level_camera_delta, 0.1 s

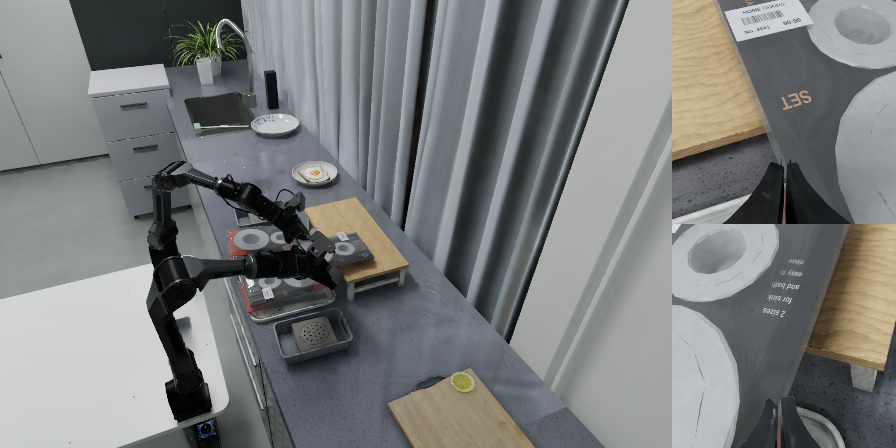R -26 839 946, 46 62 64, 68 22 -70, 0. L -82 839 1084, 76 64 -3, 4 -10 -99, 0. Camera 977, 0 59 81, 100 0 0

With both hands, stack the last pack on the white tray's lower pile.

R468509490499501502500 L472503487500503498500
